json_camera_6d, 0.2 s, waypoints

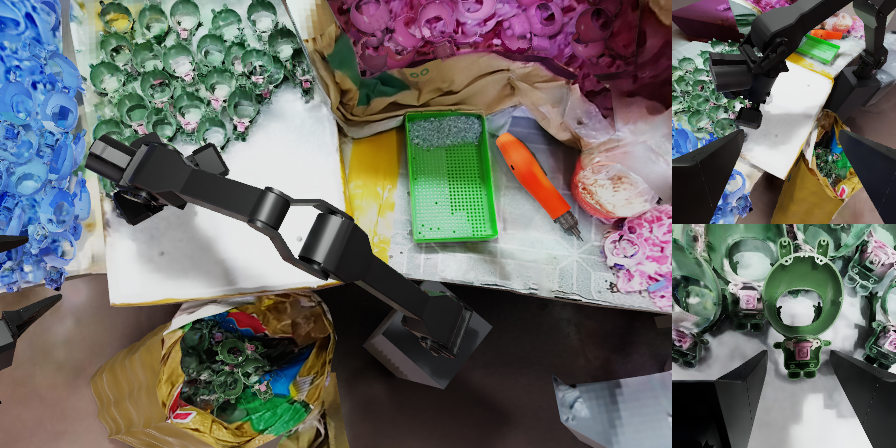R -284 -72 908, -16 -9 98, 87 -49 10, 59. L -372 58 620, 63 -27 73, 59 77 -22, 86. Camera 905, 0 -26 -96
{"right": {"position": [-0.284, -0.072, 0.908], "rotation": [-0.472, -0.868, -0.155, 0.867, -0.489, 0.099], "gripper": 0.059}, "left": {"position": [-0.372, 0.058, 0.620], "rotation": [0.501, -0.570, -0.651, 0.592, 0.775, -0.223], "gripper": 0.086}}

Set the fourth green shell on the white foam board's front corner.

{"right": {"position": [-0.284, -0.072, 0.909], "rotation": [-0.470, -0.869, -0.156, 0.867, -0.487, 0.100], "gripper": 0.057}, "left": {"position": [-0.372, 0.058, 0.620], "rotation": [0.500, -0.571, -0.652, 0.592, 0.774, -0.224], "gripper": 0.086}}
